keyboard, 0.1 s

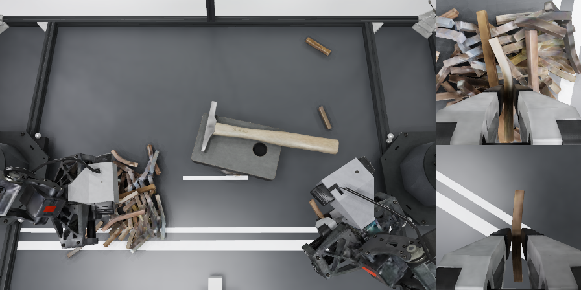R 179 558 33, -18 94 29, 84 -1 54, 8. L -210 604 68, 35 94 4, 15 -1 -99, 8. Camera 704, -1 96 29, 100 1 0

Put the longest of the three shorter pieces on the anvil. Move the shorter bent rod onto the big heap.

R> x8 L> f3 x8
